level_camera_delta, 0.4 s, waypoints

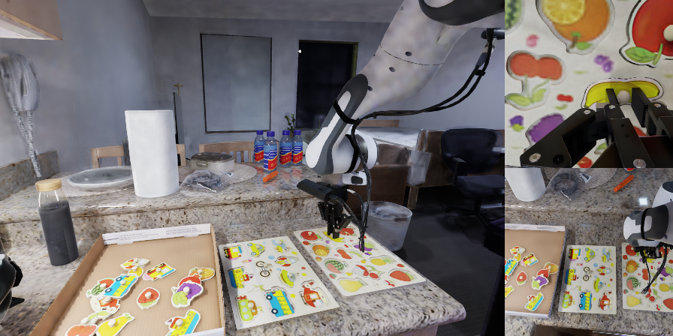R 255 391 704, 3 100 -1, -39 2 92, 20. Camera 413, 0 25 97, 100 0 0

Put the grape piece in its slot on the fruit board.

R499485499500499500507
